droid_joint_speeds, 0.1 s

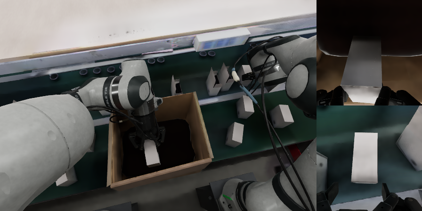R joints -6 27 -19 -123 63 165 -70, 564 -615 90, 41 -8 -91, -20 -98 -1, 80. L joints 5 2 -37 -130 -20 95 -25, 247 47 220, -65 -1 -76, 0 -100 0, 49. Camera 127 42 852, 44 -9 -89, -21 -98 0

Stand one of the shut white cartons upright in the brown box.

[0.00, 0.33, -0.03, 0.46, -0.21, -0.15, 0.32, 0.10, -0.01, 0.10, 0.00, -0.02, 0.04, 0.12, -0.02, 0.45]
